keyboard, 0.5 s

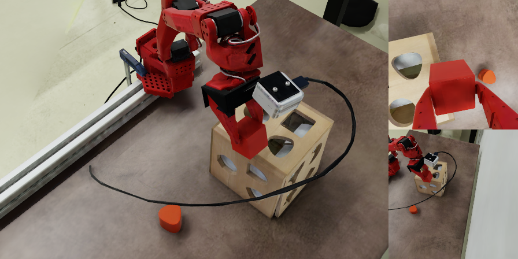R 71 494 348, 18 90 -40, -76 -13 -63, 37. Camera 696, 0 82 58, 100 0 0

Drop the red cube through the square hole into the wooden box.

> d67 f10 w44 i6 q7 l3 x37
